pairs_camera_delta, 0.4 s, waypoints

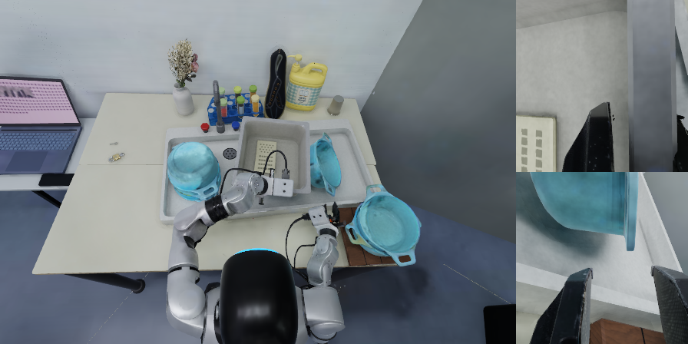R 239 113 842, 25 -67 70, 78 -29 -56, 27. L 62 52 815, 51 12 85, -10 99 -9, 15. Camera 868, 5 -51 -86

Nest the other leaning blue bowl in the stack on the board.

R: position x=-1 y=-4 z=-5 rotation rx=+1.0 ry=+0.3 rz=-0.1 grip=+1 | L: position x=+0 y=+0 z=+0 rotation rx=+0.0 ry=-0.1 rz=+0.0 grip=-15
